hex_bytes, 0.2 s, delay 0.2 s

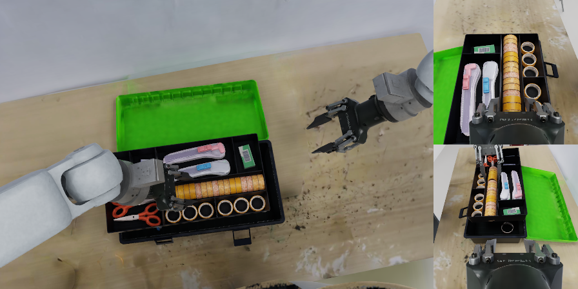R 200 897 330, -61 79 -8, -13 0 99, 52. L -52 979 241, 53 84 13, 14 7 -99, 47. Camera 1118, 0 94 33, 100 0 0

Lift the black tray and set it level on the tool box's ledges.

8008008008017F78007F183F7FC831809815814F88
